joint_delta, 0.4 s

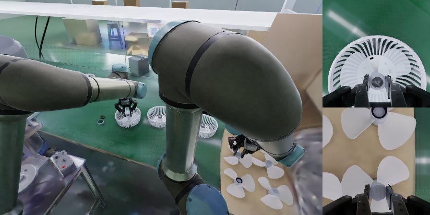R joints 17 -91 137 -136 -90 -41, 233 -542 46, 0 0 -100, 53 85 0, 30. L joints 57 -56 85 -120 -91 -35, 640 -31 56, -1 0 -100, -4 100 0, 30. Camera -135 -69 700, 77 -17 -62, -22 -97 0

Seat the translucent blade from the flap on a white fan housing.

R500500500500500500470 L500505504491500500470
